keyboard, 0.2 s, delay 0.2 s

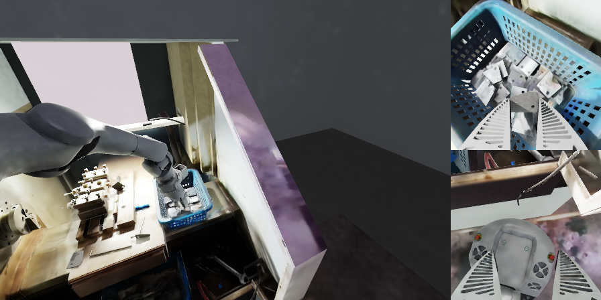R 88 854 148, -6 98 20, 96 0 27, 119. L -220 657 626, 3 94 33, 89 13 -44, 52. Base. Camera 647, 0 50 87, 100 1 0

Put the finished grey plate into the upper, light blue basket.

L> f3 x13
